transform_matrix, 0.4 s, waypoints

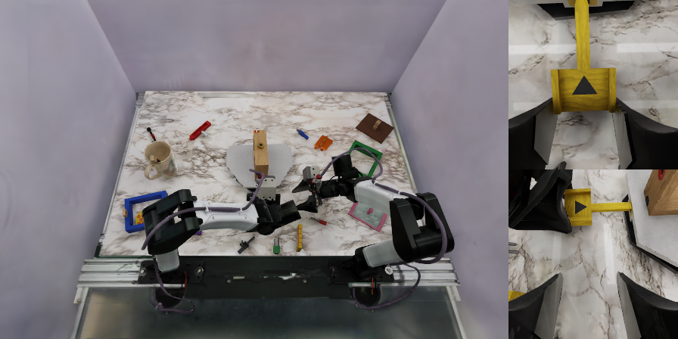R 225 -103 70, -1 94 -35, 100 1 0, 59. L 192 10 34, 68 1 -73, 1 -100 0, 56. Camera -162 46 951, 50 -1 -87, -1 -100 1
right matrix: -0.002 1.000 -0.007 0.225 0.350 0.007 0.937 -0.103 0.937 -0.001 -0.350 0.070; gripper: 0.059
left matrix: 0.734 0.011 0.679 0.192 0.005 -1.000 0.010 0.010 0.679 -0.004 -0.734 0.034; gripper: 0.056

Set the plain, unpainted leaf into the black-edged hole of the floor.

right matrix: -0.004 1.000 -0.008 0.225 0.350 0.009 0.937 -0.104 0.937 0.001 -0.350 0.070; gripper: 0.060
left matrix: 0.733 0.005 0.680 0.210 0.005 -1.000 0.002 0.009 0.680 0.002 -0.733 0.034; gripper: 0.045
